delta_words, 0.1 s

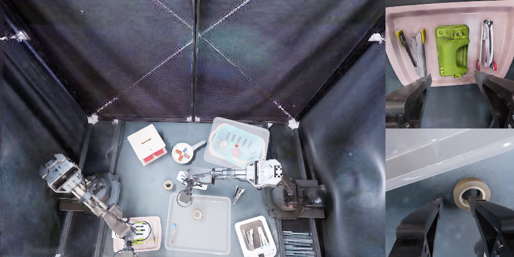R 14 1231 279, 0 100 0, -93 0 37, 34. L -248 1181 55, 0 100 1, -100 0 -5, 61. Camera 1250, 1 90 44, 100 -1 0

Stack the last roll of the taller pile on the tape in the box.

R down 2 near 2 tipaway 0 close 34 L right 0 tipaway 0 open 1
